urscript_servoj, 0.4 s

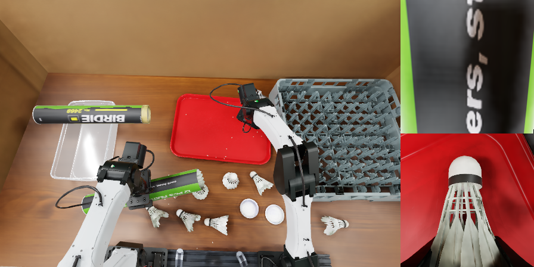R joints 14 140 114 -46 18 41, 533 -162 34, 35 -23 -91, -50 -87 3, 41. L joints -2 75 54 -69 3 -104, 200 228 123, -1 -5 -100, 98 18 -2, 67. Camera 75 54 891, 41 0 -91, 3 -100 1
servoj([0.2530, 2.4363, 1.9831, -0.8084, 0.3218, 0.7133]) # right
rq_move(142) # right
servoj([-0.0403, 1.3041, 0.9350, -1.2039, 0.0489, -1.8106]) # left
rq_move(71) # left

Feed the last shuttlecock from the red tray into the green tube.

servoj([0.2724, 2.3590, 2.1426, -1.0615, 0.2698, 0.5669]) # right
rq_move(155) # right
rq_move(184) # left
